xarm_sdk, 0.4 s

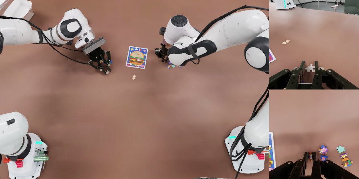R 452 -170 15, 0 6 -100, -15 -99 -6, 17. L 398 146 15, -72 -46 -52, -55 84 1, 23. Camera -187 17 1302, 34 -1 -94, -3 -100 0
right.set_servo_cartesian([452.3, -170.3, 15.5, -176.4, 0.3, -8.4])
right.set_gripper_position(171)
left.set_servo_cartesian([397.7, 145.6, 14.6, 179.4, -58.6, -146.3])
left.set_gripper_position(228)

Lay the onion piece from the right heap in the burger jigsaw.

right.set_servo_cartesian([451.4, -170.7, 26.2, -176.4, 0.3, -8.5])
left.set_servo_cartesian([397.9, 145.4, 26.5, 179.6, -58.1, -146.2])
left.set_gripper_position(227)
